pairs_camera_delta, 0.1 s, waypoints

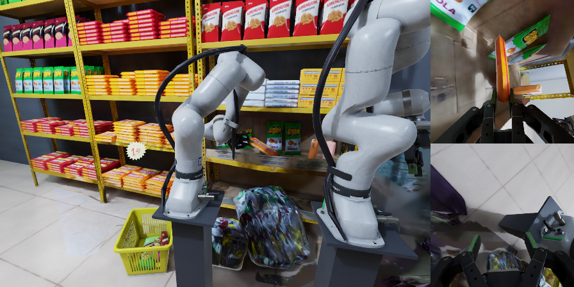R 780 122 775, -9 97 -21, -81 -20 -55, 82. L 236 -3 1338, 90 23 37, 38 -82 -43, 25. Camera 1032, -1 -96 -29

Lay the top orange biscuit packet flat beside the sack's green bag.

R: position x=+0 y=+0 z=+0 rotation rx=-0.1 ry=-0.1 rz=-0.5 grip=-1 | L: position x=+0 y=+12 z=+5 rotation rx=-0.6 ry=+0.0 rz=-0.6 grip=-14
